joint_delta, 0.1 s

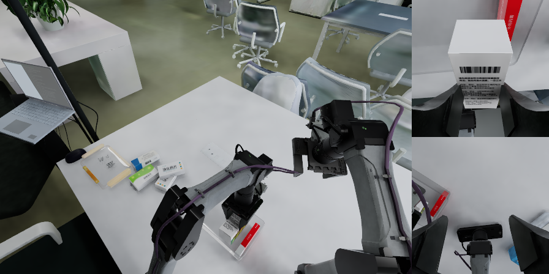R joints -6 83 105 -88 0 2, 258 -255 298, 41 -5 -91, -12 -99 0, 83. L joints -50 112 100 -82 7 -6, 186 -32 137, -14 -2 -99, -69 -72 11, 44. Camera -96 73 837, 70 -2 -72, -4 -100 -1

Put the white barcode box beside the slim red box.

R478509529502460428501 L499494506533501492493
